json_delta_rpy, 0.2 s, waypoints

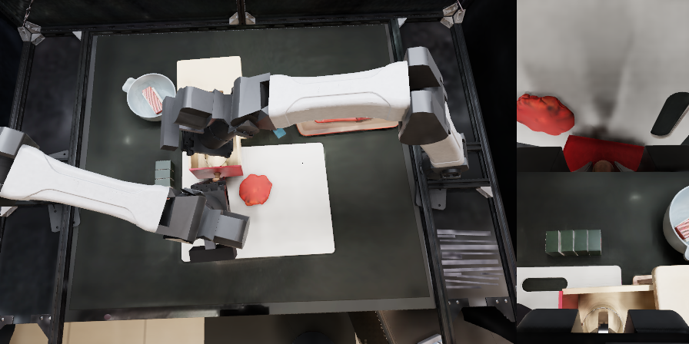R 51 67 84, 1 53 -85, 100 -3 -1, 9. L -12 63 58, 35 -15 -92, -3 98 -17, 22. Camera -165 -30 735, 24 0 -97, -6 -100 -1

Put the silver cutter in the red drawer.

{"right": {"position": {"x": 3.6, "y": -0.6, "z": 1.9}, "rotation": {"roll": 0.5, "pitch": -0.3, "yaw": 0.2}, "grip": 0.00}, "left": {"position": {"x": 0.6, "y": 0.1, "z": 0.0}, "rotation": {"roll": -0.1, "pitch": -0.2, "yaw": 0.0}, "grip": 0.00}}
